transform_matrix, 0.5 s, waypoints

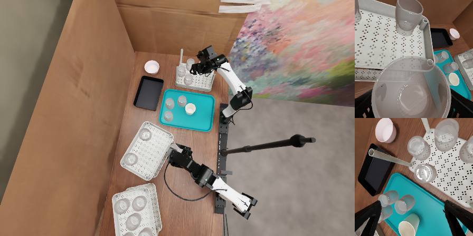R 255 -509 256, 49 -16 -86, -81 -43 -39, 82. L 334 43 346, 59 -48 -65, -37 -87 32, 71. Camera 314 125 1310, 3 -27 -96, -99 -11 0
right matrix: 0.304 -0.814 0.494 0.255 -0.891 -0.427 -0.156 -0.509 0.338 -0.393 -0.855 0.256; gripper: 0.082
left matrix: 0.722 -0.368 0.586 0.334 -0.054 -0.874 -0.482 0.043 0.689 0.317 -0.652 0.346; gripper: 0.071

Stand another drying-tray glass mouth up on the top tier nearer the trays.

right matrix: 0.395 -0.881 0.260 0.220 -0.874 -0.448 -0.190 -0.588 0.284 -0.152 -0.947 0.218
left matrix: 0.563 -0.386 0.731 0.340 -0.121 -0.913 -0.389 0.078 0.818 0.130 -0.561 0.366; gripper: 0.052
